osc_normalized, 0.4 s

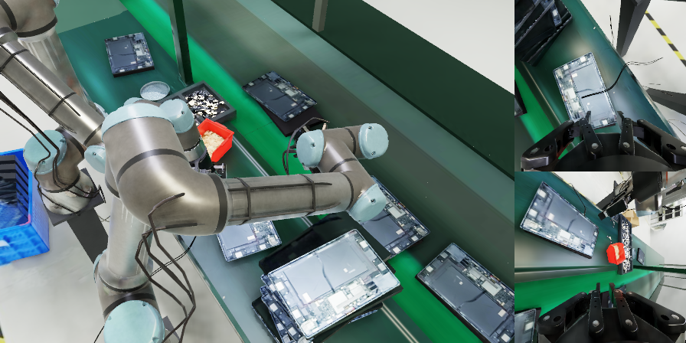R 584 -86 213, -6 71 -71, -5 70 71, 22. L 339 -5 122, 17 -7 -98, -81 55 -18, 57. Camera 34 -684 1096, 36 52 -77, 83 -56 1

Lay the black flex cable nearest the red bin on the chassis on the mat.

[0.000, 0.000, 0.000, 0.000, 0.000, 0.000, 0.50, 0.124, 0.644, -0.330, 0.071, 0.137, -0.069, -0.30]
